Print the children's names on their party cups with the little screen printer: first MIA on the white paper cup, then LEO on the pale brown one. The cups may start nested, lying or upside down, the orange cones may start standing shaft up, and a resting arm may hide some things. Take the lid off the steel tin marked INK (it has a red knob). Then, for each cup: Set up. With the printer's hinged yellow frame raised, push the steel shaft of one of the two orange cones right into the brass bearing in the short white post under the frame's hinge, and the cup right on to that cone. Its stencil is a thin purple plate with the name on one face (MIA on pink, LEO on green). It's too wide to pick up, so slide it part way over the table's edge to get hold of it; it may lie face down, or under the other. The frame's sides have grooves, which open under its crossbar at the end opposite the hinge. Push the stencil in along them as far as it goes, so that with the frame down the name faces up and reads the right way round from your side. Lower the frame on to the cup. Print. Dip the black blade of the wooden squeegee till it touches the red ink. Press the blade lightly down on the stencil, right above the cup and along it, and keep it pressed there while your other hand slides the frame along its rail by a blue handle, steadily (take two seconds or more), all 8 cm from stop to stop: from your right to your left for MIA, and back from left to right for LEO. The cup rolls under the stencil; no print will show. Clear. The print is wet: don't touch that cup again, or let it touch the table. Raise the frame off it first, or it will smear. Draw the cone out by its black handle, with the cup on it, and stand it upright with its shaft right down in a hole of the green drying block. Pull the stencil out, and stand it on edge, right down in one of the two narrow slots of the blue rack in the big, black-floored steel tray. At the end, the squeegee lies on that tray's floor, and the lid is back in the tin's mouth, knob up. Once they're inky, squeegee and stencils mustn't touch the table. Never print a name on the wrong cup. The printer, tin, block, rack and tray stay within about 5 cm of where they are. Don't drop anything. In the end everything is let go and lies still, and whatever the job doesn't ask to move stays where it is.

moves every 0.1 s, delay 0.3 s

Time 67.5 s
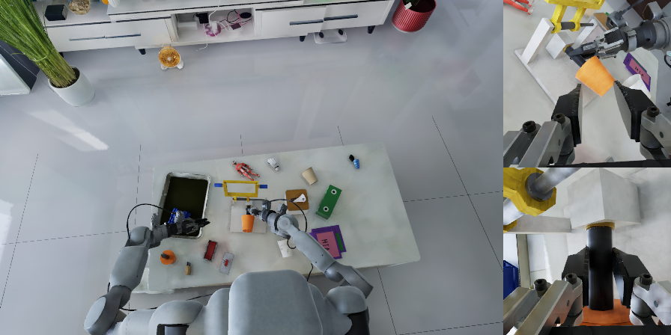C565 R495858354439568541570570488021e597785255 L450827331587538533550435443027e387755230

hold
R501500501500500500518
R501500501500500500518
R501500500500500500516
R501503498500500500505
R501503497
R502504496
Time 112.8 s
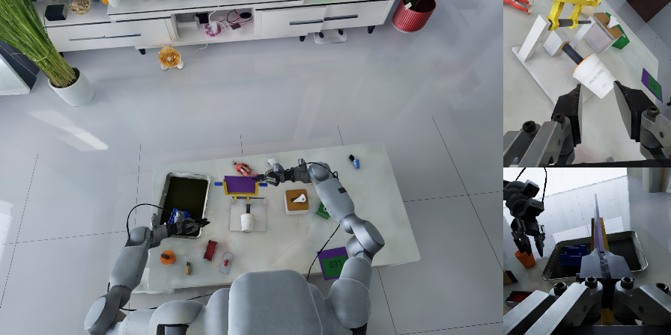C565 R502797372402519498502520598003e604762293 L450827331587538533550435443027e387755230

R501507499
R502506499
R502505499
R502505499
R502505499
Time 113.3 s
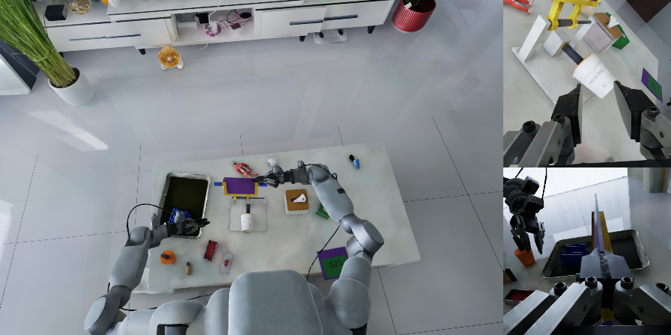C565 R501799372402518498501519598003e603761293 L450827331587538533550435443027e387755230

R502505499
R502505499
R502505499
R502505499
R502505499
R502505499
R502505500
R502505500
R502505499
R501505499
R502505499
R502505499500500499520
R501505499500500499520
R501502500500500500517
R501498502500500500505
R501498502
R500498501
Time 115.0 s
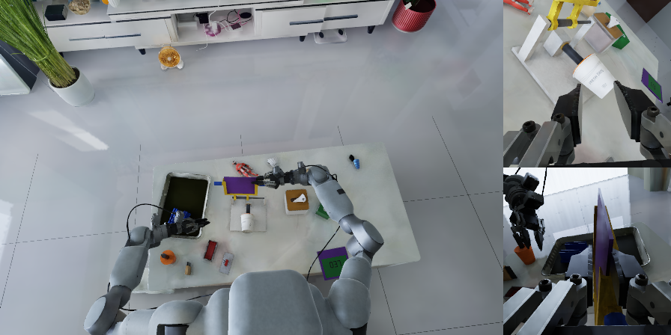C565 R502801371402519498501519598019e603762293 L450827331587538533550435443027e387755230

R500498501
R511495501
R523493502
R530491503
R529490504502500500500
R525497503506500495510
R524504504509500490510
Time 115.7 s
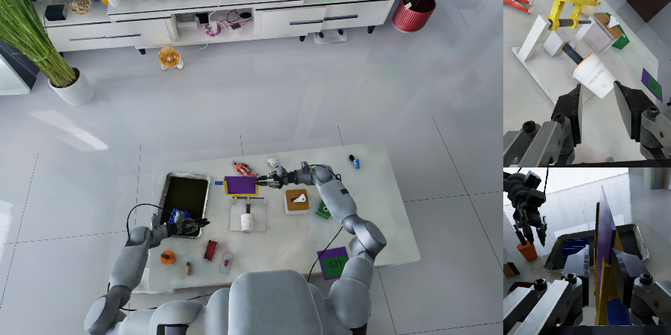C565 R507801371402520497501520598022e606760292 L450827331587538533550435443027e387755230

R519504501510498490512
R514501500510498492507
R511501501508499493500
R506497500505499497500
R503496500504499498510
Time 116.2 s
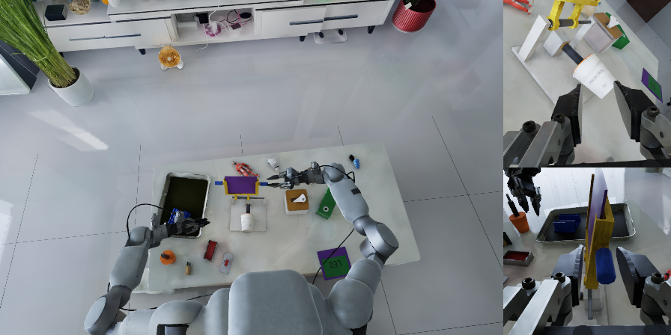C565 R520805371406533499503510600033e614756290 L450827331587538533550435443027e387755230

R505497501504499497509e507490502
R506498501504499497507e508489502
R505496502504499498500
R503497501504499498500
R504497502504499497500
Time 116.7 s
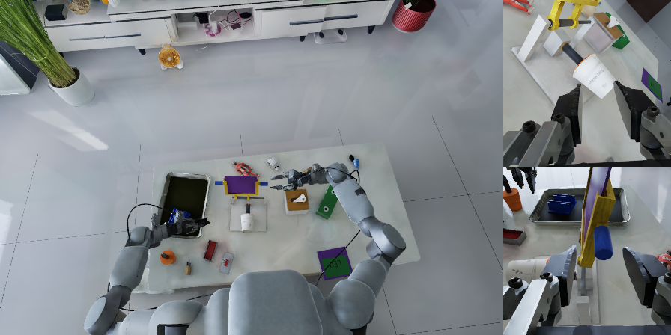C565 R525807370409541501502502600044e618753288 L450827331587538533550435443027e387755230

R503496502504499498500
R501494502
R499494502
R498494502
R498494502
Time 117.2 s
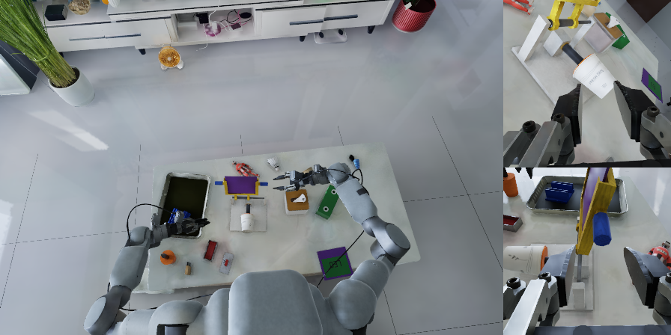C565 R527809370411546502501497600045e620751288 L450827331587538533550435443027e387755230

R498494502
R498494502
R498495501
R498496500
R499498500
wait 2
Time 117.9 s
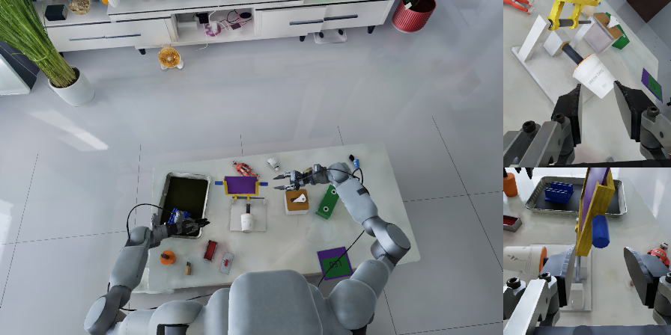C565 R527808370411545502501496600045e620750288 L450827331587538533550435443027e387755230

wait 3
R491505502498500500500
R482510504497500500500
R476513502497500500494
R479514501499500499494
R481513501499500499489
R480512500499500500492
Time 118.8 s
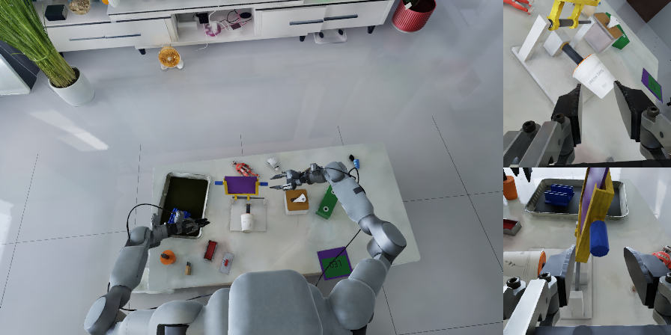C565 R522809371411545501501498600044e617752290 L450827331587538533550435443027e387755230

R488508500500500500479
R497505499500500500482
R501503500500500499488
R501502500
R501502500
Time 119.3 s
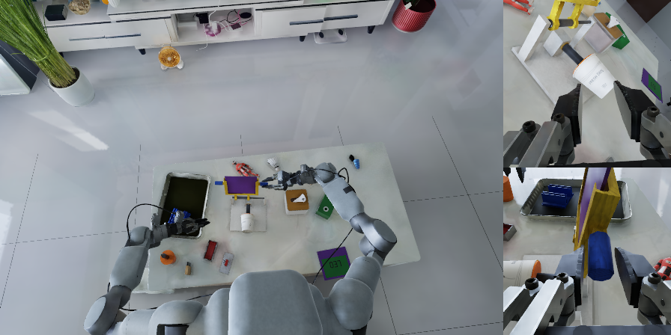C565 R514814372411545501501499600020e613755292 L450827331587538533550435443027e387755230

R501502499
R501502500
R501501491507500500500
R501499482514500500500
R500499473517499500500
R496500469518499500500
R495503467518498500500
R496505465517498500500
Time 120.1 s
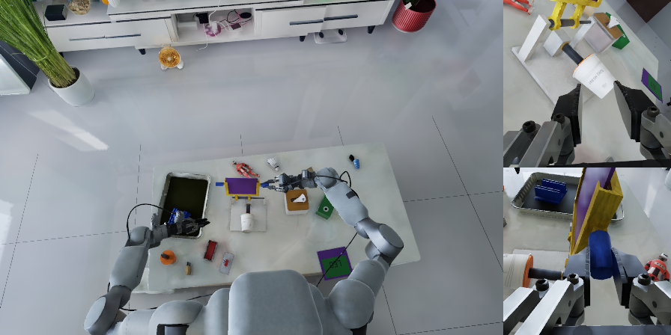C565 R515814369411545509502485599020e618754286 L450827331587538533550435443027e387755230

R496508466517498500500e516504469
R497511466517499499500e514505469
R497513469517499500500
R499514470517499500500
R499517472516499500500
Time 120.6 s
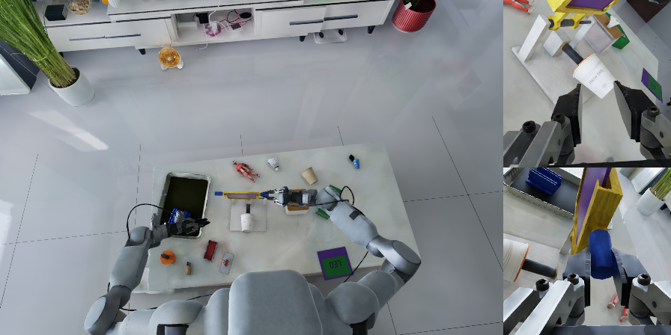C565 R514814357411540524501452588020e628754272 L450827331587538533550435443027e387755230

R499519472516499499500
R499521475517500499500
R500521476517500500500
R500523479517500500500
R500524481517500500500
